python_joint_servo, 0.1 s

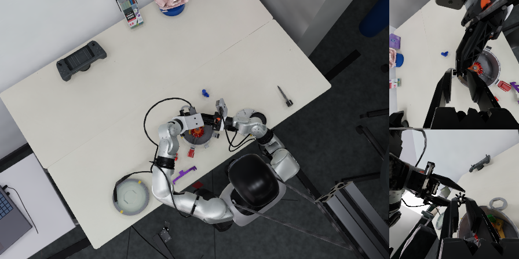R joints -25 -17 2 -25 79 44 -12, 323 -2 181, 70 72 0, 50 -49 -71, 13. L joints -92 53 -63 9 -31 19 -65, 331 16 184, 9 -62 -78, -92 26 -31, 25. Camera 76 163 1440, 17 -10 -98, -56 -83 -1
right.servo_j([-0.436, -0.291, 0.034, -0.436, 1.380, 0.765, -0.204])
right.gripper.move(0.013)
left.servo_j([-1.603, 0.922, -1.100, 0.154, -0.549, 0.334, -1.129])
left.gripper.move(0.025)

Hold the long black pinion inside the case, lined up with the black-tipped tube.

right.servo_j([-0.436, -0.291, 0.033, -0.435, 1.380, 0.765, -0.205])
right.gripper.move(0.000)
left.servo_j([-1.604, 0.918, -1.101, 0.159, -0.547, 0.332, -1.131])
left.gripper.move(0.015)
